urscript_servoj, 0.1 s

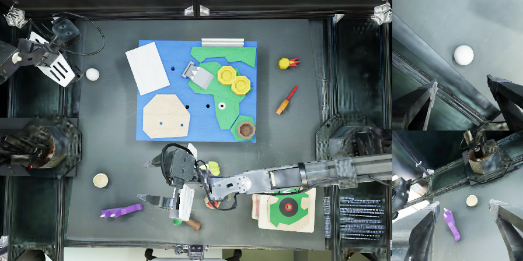R joints 9 5 12 -85 8 112, -72 107 275, -3 95 -31, 92 -10 -39, 59. L joints 64 -24 46 -2 54 21, 230 355 117, 19 -14 -97, -72 -69 -4, 59. Camera 6 -14 861, 5 2 -100, 0 -100 -2
servoj([0.1584, 0.0809, 0.2072, -1.4823, 0.1330, 1.9512]) # right
rq_move(0) # right
servoj([1.1149, -0.4124, 0.7951, -0.0373, 0.9365, 0.3697]) # left
rq_move(0) # left

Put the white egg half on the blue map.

servoj([1.1217, -0.4159, 0.8358, -0.0458, 0.8867, 0.3912]) # left
